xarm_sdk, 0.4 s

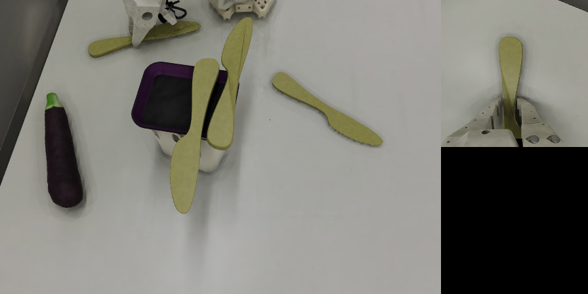R 53 -170 17, 11 -32 -94, -96 -27 -2, 15. Camera 479 -40 495, -43 0 -90, 2 100 -1
arm.set_servo_cartesian([53.2, -169.7, 17.2, -178.6, -19.7, -74.9])
arm.set_gripper_position(113)

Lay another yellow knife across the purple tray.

arm.set_servo_cartesian([78.5, -166.4, 79.0, -178.7, -19.6, -68.5])
arm.set_gripper_position(0)
